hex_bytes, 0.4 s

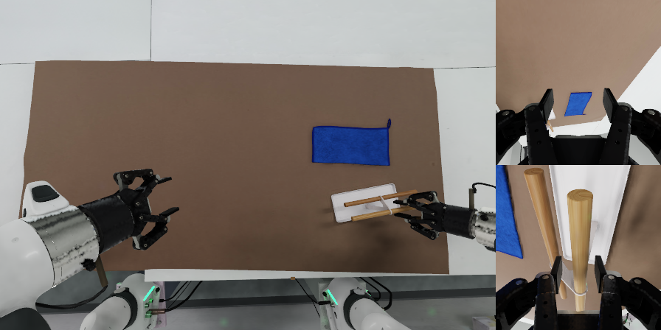R 481 627 -84, -45 88 11, 17 21 -96, 39. L -163 427 -27, 38 89 26, -18 -21 96, 65. Camera 752, 1 100 9, 100 -1 0

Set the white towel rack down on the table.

8048017797F580E7E445B8008008007F7805804451
